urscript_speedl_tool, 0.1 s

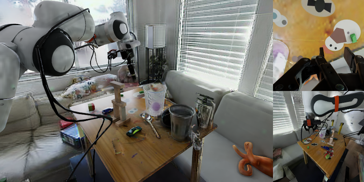R -25 268 861, 21 98 2, -5 -1 100, 41. Camera 416, -1 39 92, 100 4 0

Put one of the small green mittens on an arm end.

speedl(in_tool([-0.031, 0.094, 0.081, -0.12, -0.12, -0.36]), a=5)
rq_move(137)
